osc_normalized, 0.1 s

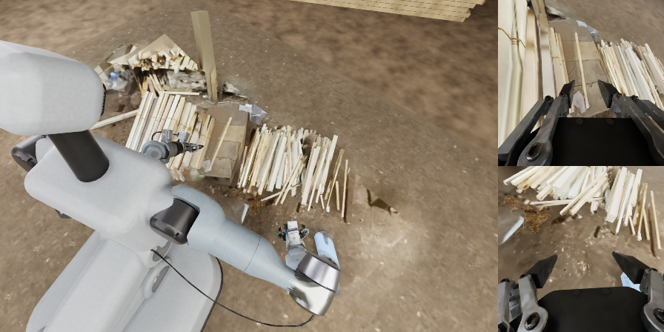R 301 -476 112, 65 22 -73, 48 -86 17, 101. L 455 102 252, 72 -17 -67, 1 -97 26, 44. Camera -112 -439 1290, 46 21 -86, 41 -91 0

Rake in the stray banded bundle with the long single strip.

[-0.029, -0.086, 0.001, -0.019, 0.018, 0.001, -0.99, 0.014, -0.030, -0.066, 0.076, -0.033, 0.008, 0.16]
